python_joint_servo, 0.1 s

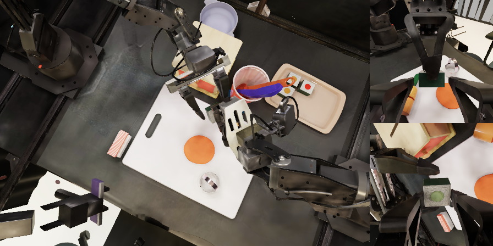R joints 11 0 24 -44 45 166, 11 -25 172, 40 54 -74, -44 -60 -67, 36. L joints 23 11 27 -89 53 121, 20 -11 163, -56 -74 -37, -80 60 0, 53. Camera -137 -9 707, 18 8 -98, 43 -90 0
right.servo_j([0.199, -0.005, 0.418, -0.776, 0.793, 2.893])
right.gripper.move(0.036)
left.servo_j([0.397, 0.192, 0.477, -1.545, 0.921, 2.119])
left.gripper.move(0.053)

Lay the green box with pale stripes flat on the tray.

right.gripper.move(0.000)
left.gripper.move(0.058)
